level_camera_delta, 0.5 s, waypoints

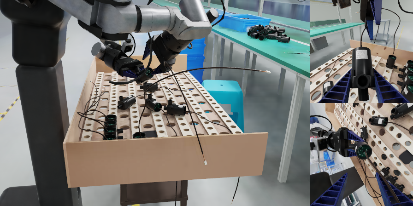R -22 278 1082, -47 64 60, 47 76 -44, 64. L -50 344 1167, 64 11 -76, -76 2 -64, 46. Camera 558, 0 37 93, 100 0 0

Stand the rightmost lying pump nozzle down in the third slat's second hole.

R493499535505511510501 L485479502497511494454
